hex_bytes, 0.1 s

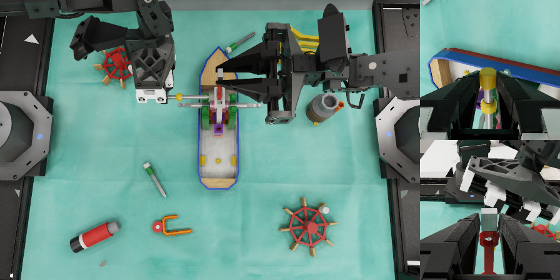R 24 435 186, -100 1 0, 0 0 100, 13. L -96 539 191, -1 92 -40, 0 40 92, 13. Camera 687, -1 98 19, 100 1 0

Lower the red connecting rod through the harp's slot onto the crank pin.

7D880080A8017E980AFFF800800800800800800FFF
